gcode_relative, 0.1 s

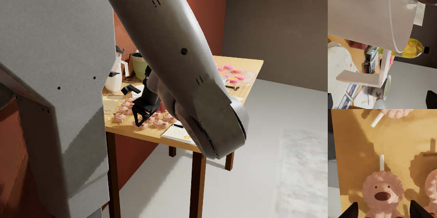R 290 -35 28, -7 33 -94, 98 18 0, 48. L 451 243 170, 94 -1 -35, 35 2 94, 89. Camera -379 -664 475, 72 57 -40, 62 -78 1

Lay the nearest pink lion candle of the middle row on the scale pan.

T1 G91 G1 X0.0 Y0.6 Z-2.3 A0.0 B0.0 C0.0 S47.9
